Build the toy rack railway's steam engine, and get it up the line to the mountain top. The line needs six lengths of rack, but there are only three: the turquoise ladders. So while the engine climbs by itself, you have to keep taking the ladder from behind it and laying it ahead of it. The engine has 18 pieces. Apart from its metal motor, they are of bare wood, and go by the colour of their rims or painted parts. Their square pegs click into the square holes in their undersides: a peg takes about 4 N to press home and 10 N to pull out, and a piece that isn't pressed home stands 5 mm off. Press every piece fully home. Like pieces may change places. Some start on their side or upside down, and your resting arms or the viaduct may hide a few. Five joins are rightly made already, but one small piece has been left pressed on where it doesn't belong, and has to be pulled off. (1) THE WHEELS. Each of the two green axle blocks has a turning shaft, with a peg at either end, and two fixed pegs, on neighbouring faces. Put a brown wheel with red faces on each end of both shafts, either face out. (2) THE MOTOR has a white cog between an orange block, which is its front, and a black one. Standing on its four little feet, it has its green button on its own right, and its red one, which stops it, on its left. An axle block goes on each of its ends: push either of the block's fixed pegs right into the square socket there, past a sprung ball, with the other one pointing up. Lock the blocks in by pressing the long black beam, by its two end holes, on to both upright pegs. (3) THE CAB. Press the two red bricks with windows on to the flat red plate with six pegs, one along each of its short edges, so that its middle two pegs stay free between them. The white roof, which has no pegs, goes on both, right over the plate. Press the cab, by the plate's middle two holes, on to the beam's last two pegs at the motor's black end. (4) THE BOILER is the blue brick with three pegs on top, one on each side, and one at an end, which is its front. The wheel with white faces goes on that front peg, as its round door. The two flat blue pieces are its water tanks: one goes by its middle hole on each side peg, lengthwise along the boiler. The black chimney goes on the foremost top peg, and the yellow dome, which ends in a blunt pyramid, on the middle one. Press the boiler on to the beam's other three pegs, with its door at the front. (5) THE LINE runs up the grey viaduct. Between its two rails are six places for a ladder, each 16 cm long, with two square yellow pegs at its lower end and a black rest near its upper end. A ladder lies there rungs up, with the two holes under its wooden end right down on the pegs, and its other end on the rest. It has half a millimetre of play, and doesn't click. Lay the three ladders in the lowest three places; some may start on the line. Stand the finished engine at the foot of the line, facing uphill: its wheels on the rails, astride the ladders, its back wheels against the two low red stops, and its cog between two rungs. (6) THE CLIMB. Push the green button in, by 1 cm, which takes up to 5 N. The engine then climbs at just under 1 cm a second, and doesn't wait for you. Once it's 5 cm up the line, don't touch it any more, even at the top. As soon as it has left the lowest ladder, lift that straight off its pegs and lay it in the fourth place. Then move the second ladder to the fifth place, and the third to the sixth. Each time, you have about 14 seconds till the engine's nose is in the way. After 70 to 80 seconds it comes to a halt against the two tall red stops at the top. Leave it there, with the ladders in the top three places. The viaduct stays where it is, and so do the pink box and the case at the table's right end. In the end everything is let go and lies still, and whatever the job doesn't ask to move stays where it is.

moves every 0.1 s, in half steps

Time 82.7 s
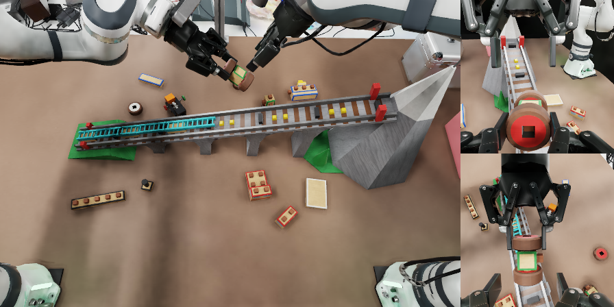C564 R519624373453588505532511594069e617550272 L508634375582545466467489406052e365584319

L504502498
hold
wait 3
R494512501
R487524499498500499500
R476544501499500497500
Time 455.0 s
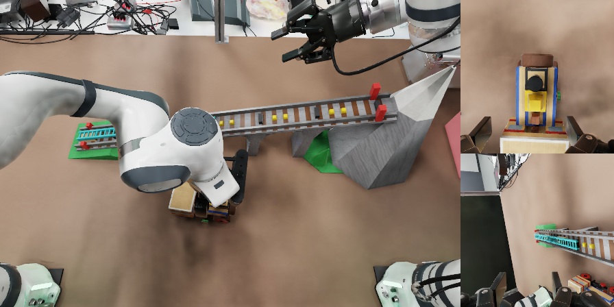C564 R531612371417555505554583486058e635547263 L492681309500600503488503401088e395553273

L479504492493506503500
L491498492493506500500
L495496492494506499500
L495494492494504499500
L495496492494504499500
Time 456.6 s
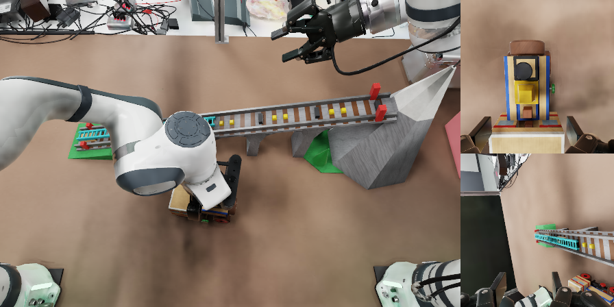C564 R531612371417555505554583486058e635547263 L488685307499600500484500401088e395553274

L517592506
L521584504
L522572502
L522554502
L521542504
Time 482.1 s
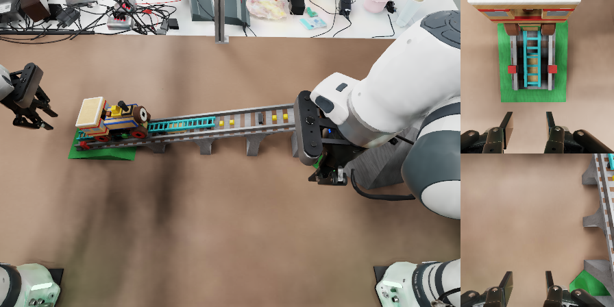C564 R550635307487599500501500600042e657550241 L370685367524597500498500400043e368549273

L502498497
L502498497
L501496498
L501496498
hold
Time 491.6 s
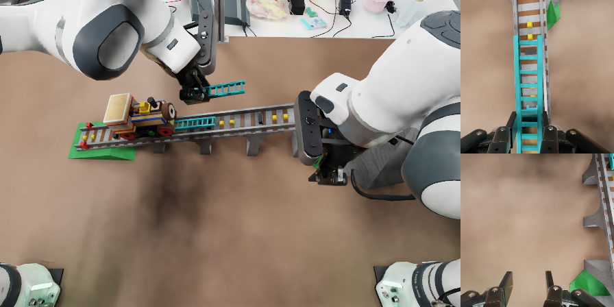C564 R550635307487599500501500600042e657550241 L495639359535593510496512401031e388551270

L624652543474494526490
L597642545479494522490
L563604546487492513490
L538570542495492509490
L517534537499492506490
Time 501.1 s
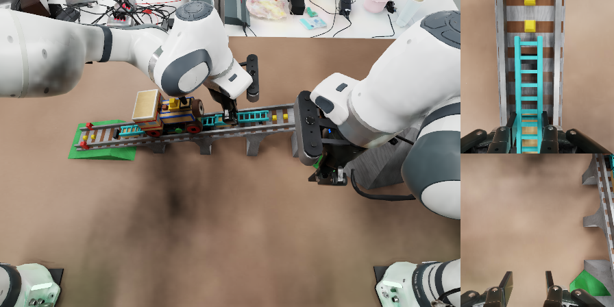C564 R550635307487599500501500600042e657550241 L511672364525597500499500400031e405569295

hold
hold
hold
hold
hold
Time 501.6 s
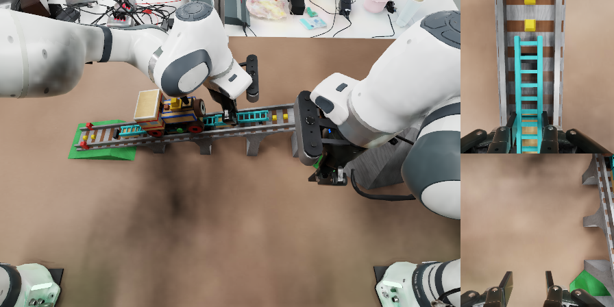C564 R550635307487599500501500600042e657550241 L511672364525597500499500400031e405569295

hold
hold
hold
L498504499
L500510500
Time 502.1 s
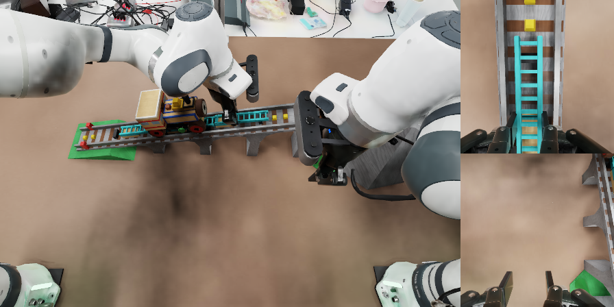C564 R550635307487599500501500600042e657550241 L511672364525597500499500400031e405569295

L500510500
L501510498
L500510500499502502514
L500510500499502502512
L500510500499502502512
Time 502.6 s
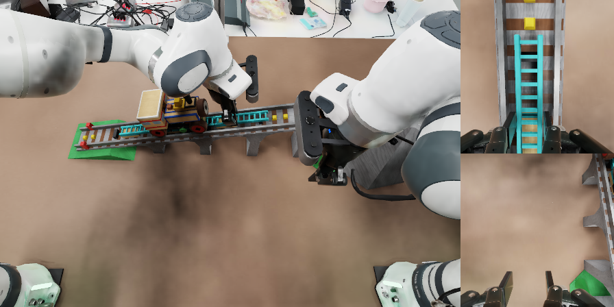C564 R550635307487599500501500600042e657550241 L510673364524597500499500400040e405569295

L503508499500502500506
L509500501
L513496501
L513496501
L513496501
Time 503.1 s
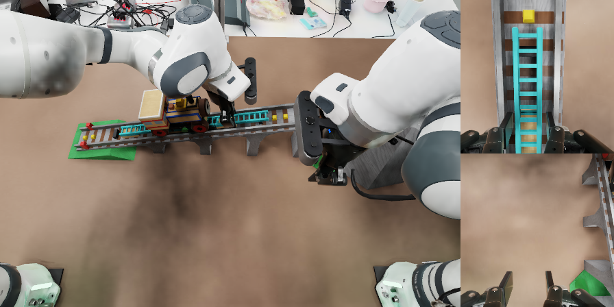C564 R550635307487599500501500600042e657550241 L510674364523597500499500400043e405569295

L513496501
L512496503
L511498502
L502480504
L493464503
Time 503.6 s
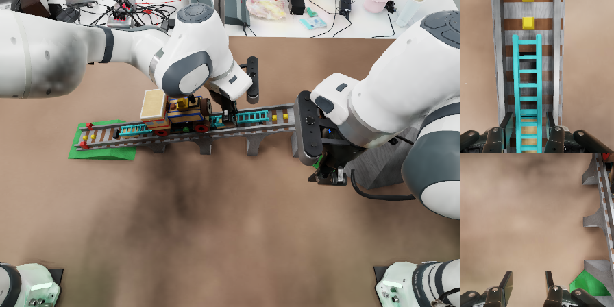C564 R550635307487599500501500600042e657550241 L511673364524597500498501400043e405569295

L478414501
L462368497
L437316492
L420282488
L371316484500498496500
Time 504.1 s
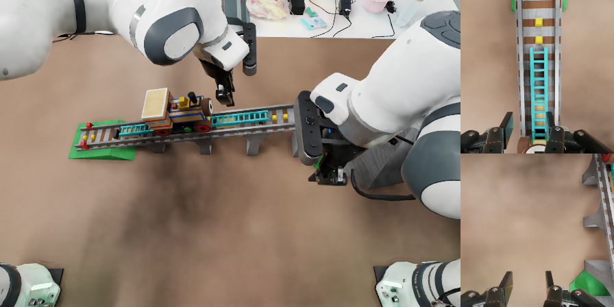C564 R550635307487599500501500600042e657550241 L506648368525597502498503400043e399562289

L329362479504500490500
L287448476508500486500
L258512470512498484500
L244550469516496482500
L239564466519494481500
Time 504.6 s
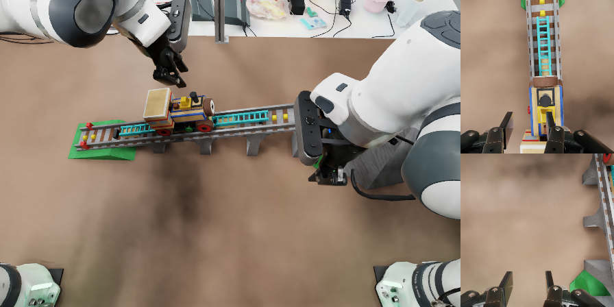C564 R550635307487599500501500600042e657550241 L473638370536593508495510401043e383549270

L239562466520494482500
L245556465520494482500
L278584464511494486500
L312612466501492491500
L395658468482492503500
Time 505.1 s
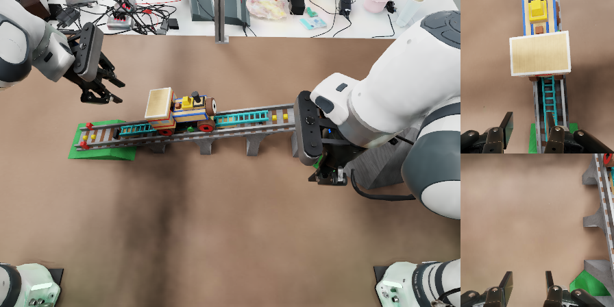C564 R550635307487599500501500600042e657550241 L431654368542589514497518402043e375546256

L466690475467494512500
L518690485467496512500
L538684500472496511500
L534640507481494507500
L525596509490492505500
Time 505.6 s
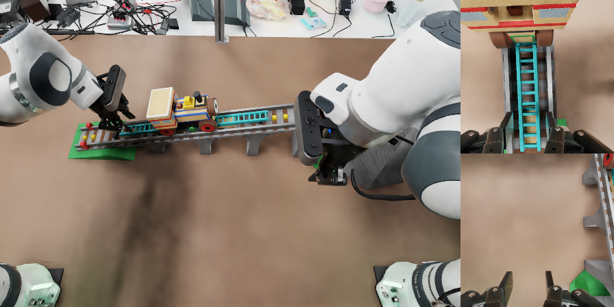C564 R550635307487599500501500600042e657550241 L432685365536593500495502400043e379550276

L514554504494492501500
L506528501497492501500
L502512497498492499500
L500508496498492499500
L500506493498492499500
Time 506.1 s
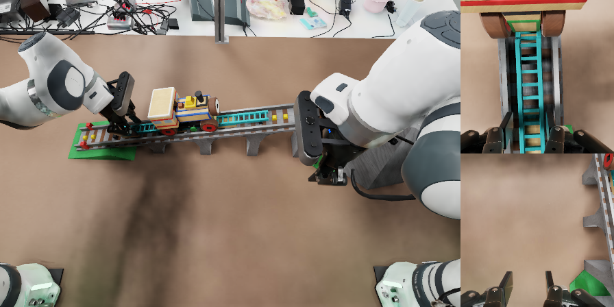C564 R550635307487599500501500600042e657550241 L433691366536593499495501400043e381553283

L500504493498492499500
L499504494498490499500
L499504494498490499500
L499502494498490499500
L498502492498492499500
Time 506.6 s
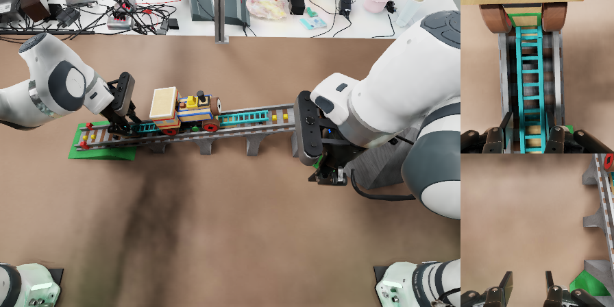C564 R550635307487599500501500600042e657550241 L433692366535594499495501400043e381553283

L498502492498492499500
L498502492498494499500
L498502492
L500500493
L499498494
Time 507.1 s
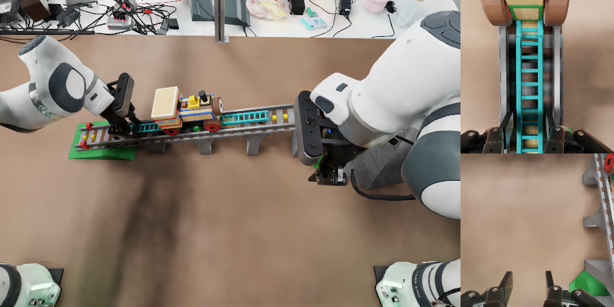C564 R550635307487599500501500600042e657550241 L433693366536593500498500400043e381553283

L499496497
L498496499
L498494499
L498494499500500500460
L498496499500500500460
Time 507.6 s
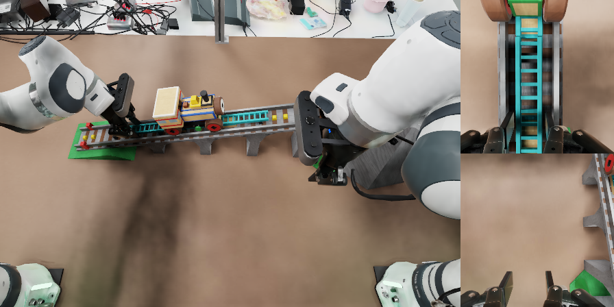C564 R550635307487599500501500600042e657550241 L433693366536593500498500400036e381553283

L498496499500500500460
L498496499500500500469
L496480500500500500469
L491462499500500500469
L478420498
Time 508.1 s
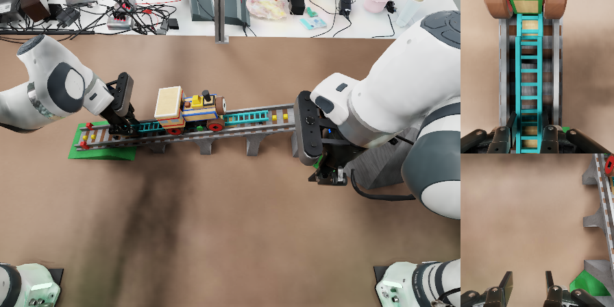C564 R550635307487599500501500600042e657550241 L433691366536593500499501400031e381552280

L465382500
L440334498
L415306497
L430294495
L457292494
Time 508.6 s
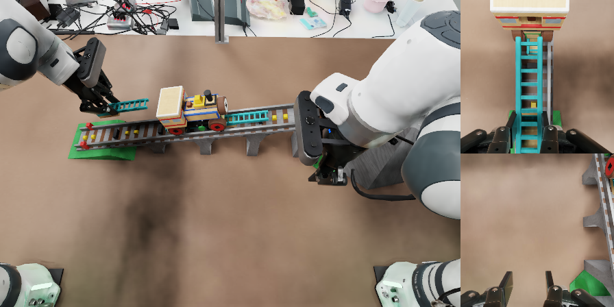C564 R550635307487599500501500600042e657550241 L426660366538592501499501400031e375547262

L544338497499502506490
L618386500499502506490
L674430504498502508490
L702456507496504507490
L710464514496504507490
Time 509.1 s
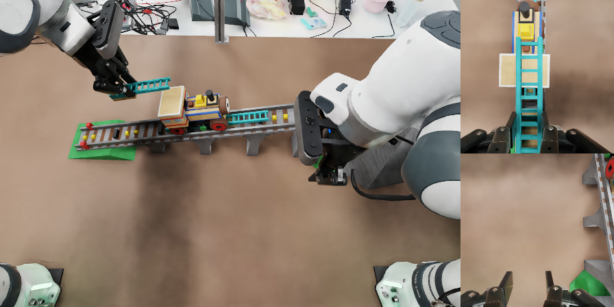C564 R550635307487599500501500600042e657550241 L451636361538593502500502400031e376546254

L709466528497504505490
L708466536497502505490
L712466541
L715464543
L716464542
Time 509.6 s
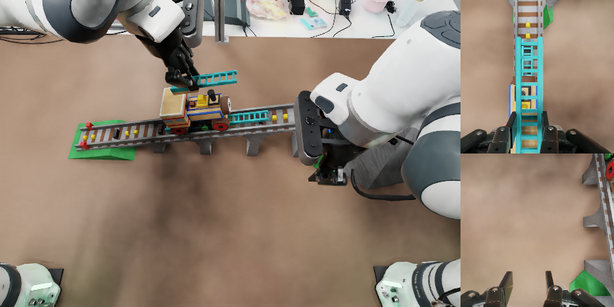C564 R550635307487599500501500600042e657550241 L490627359537593502499502400031e386550269

L717470540
L718478543
L711520546
L706562547
L676620550
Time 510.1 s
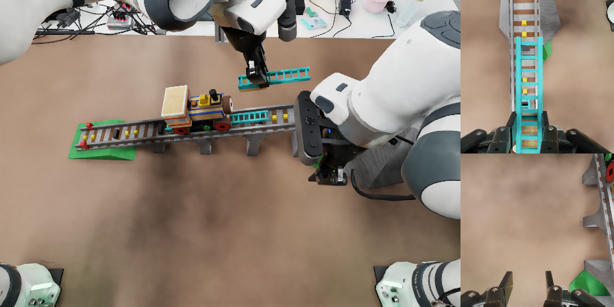C564 R550635307487599500501500600042e657550241 L530624357537593500497501400031e405564288

L649660552
L606664553
L576648556
L545608553503496502490
L522574551506496501490
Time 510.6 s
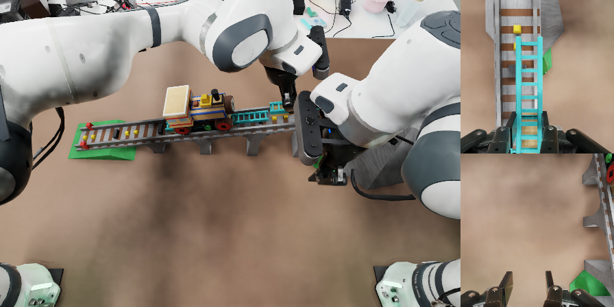C564 R550635307487599500501500600042e657550241 L549649358537593496497497400031e421584297

L507542546506496501490
L497524543507496504490
L494518541507496504490
L493520538507496504490
L491524537506496506490
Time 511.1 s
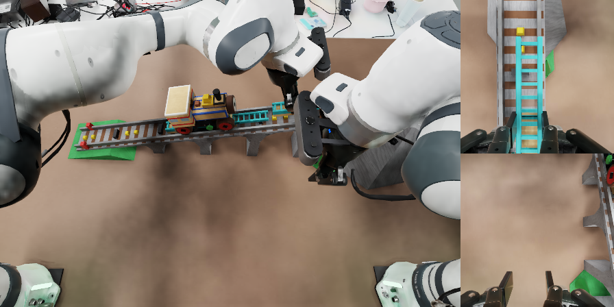C564 R550635307487599500501500600042e657550241 L550650360538592497497498400031e423587298

L490526536506496506490
L493524531504498505490
L497518520
L499510509
hold
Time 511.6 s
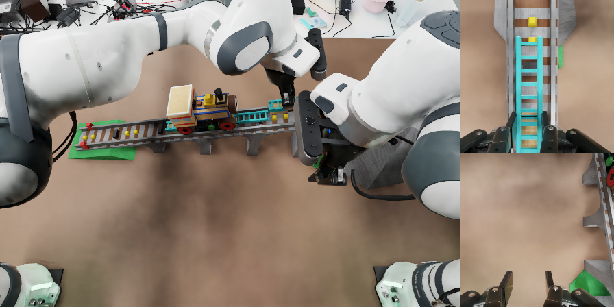C564 R550635307487599500501500600042e657550241 L549653364536593500499500400031e424590299

L499496497
L497494498
L497496498
L496498500
L496500500
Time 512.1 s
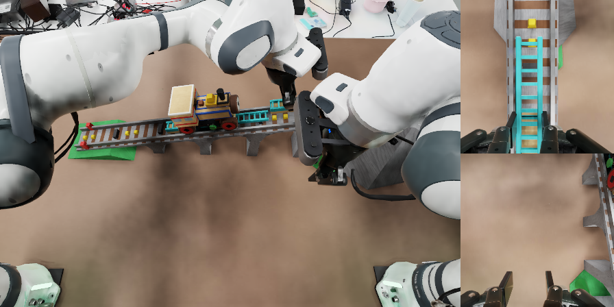C564 R550635307487599500501500600042e657550241 L549653364536593500498500400031e424590299

L497500498
L497500498
L497500498
L497500498
L497500498
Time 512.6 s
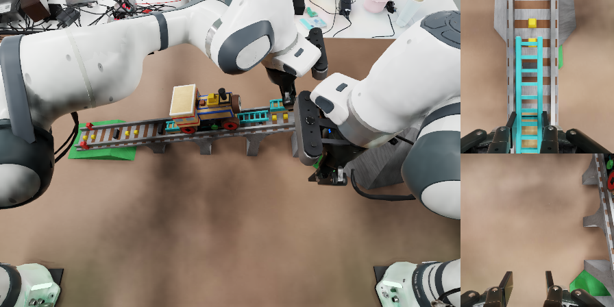C564 R550635307487599500501500600042e657550241 L549653364536593500498500400031e424590299

L497500498
L497500498
L497500498
L497500498
hold
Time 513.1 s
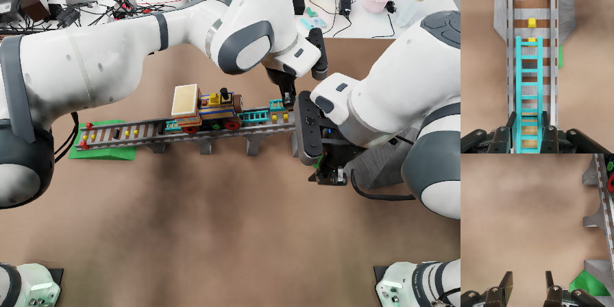C564 R550635307487599500501500600042e657550241 L549653364536593500498500400031e424590299

hold
hold
L503510499
L510524499
L509534501
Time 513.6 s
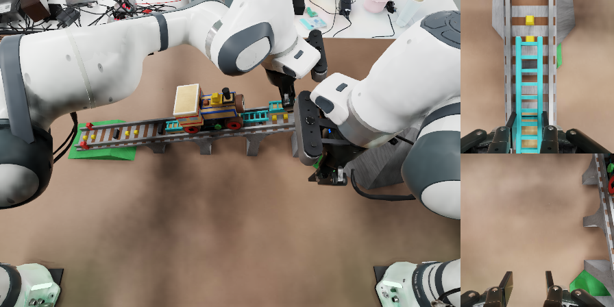C564 R550635307487599500501500600042e657550241 L549654363535594499498500400031e424590298

L508540502
L509540505
L509538508
L509532508
L511528509
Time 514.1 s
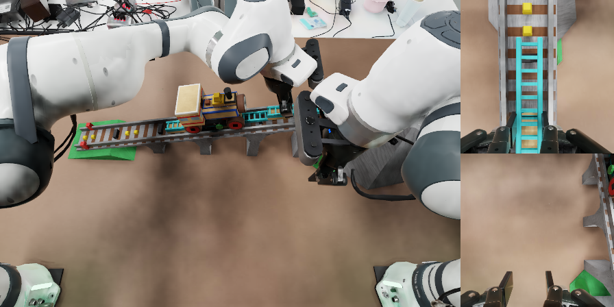C564 R550635307487599500501500600042e657550241 L548659363534594499498500400031e424590299

L511526509
L511526509
L509526508
L509524508
L509524508
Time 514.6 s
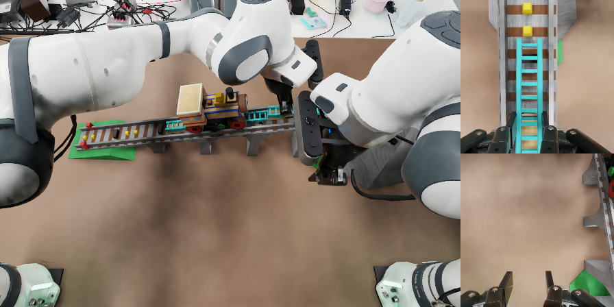C564 R550635307487599500501500600042e657550241 L549660363535594500498500400031e424590299

L509524508
L509524508
L507522507
L506518509
L505516508
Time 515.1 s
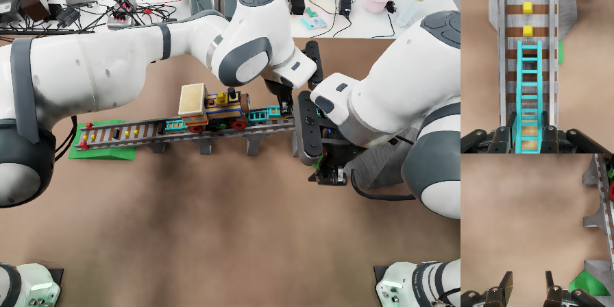C564 R550635307487599500501500600042e657550241 L549660363535594500498500400031e424590299

L505516508
L505516508
L505516508
L505516508
L505516508
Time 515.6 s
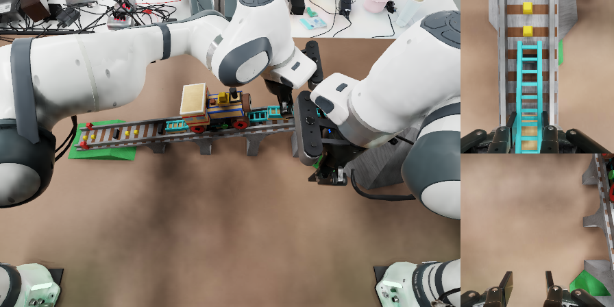C564 R550635307487599500501500600042e657550241 L549660363535594500498500400031e424590299

L505516508
L505516508
L505516508
L505516508
L505516508
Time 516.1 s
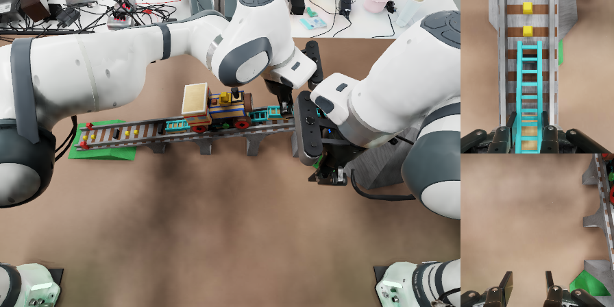C564 R550635307487599500501500600042e657550241 L549660363535594500498500400031e424590299

L501502506
L498488503
L503488507
L509488508
L510488504
